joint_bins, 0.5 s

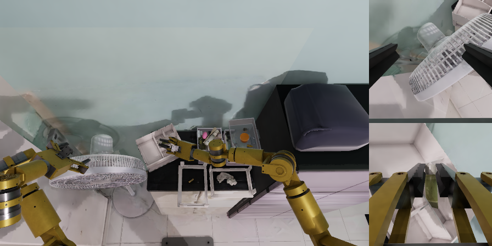R joints -162 -101 140 -62 68 15 31, 580 157 144, 48 71 -51, 83 -18 53, 16. L joints -34 46 -40 -115 -111 135 -52, 400 458 439, 53 -1 -84, -51 -80 -32, 91. Camera 57 56 1273, 50 -2 -87, -1 -100 1

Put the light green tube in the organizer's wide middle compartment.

129 127 125 129 130 125 127 82 128 128 128 128 128 128 128 255
